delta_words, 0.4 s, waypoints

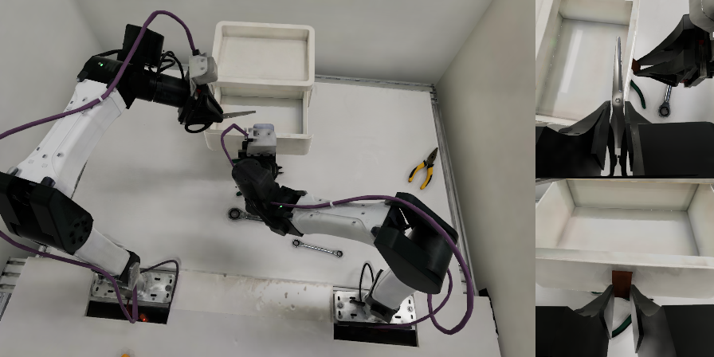R -9 686 442, -3 17 99, 100 1 3, 18. L -95 585 469, 88 46 11, 11 3 -99, 15. Camera 896, 2 89 46, 100 -2 0

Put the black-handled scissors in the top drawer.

R right 2 up 1 away 1 tipaway 0 close 18 L right 69 up 19 away 72 tipaway 1 cw 2 tipright 3 close 15
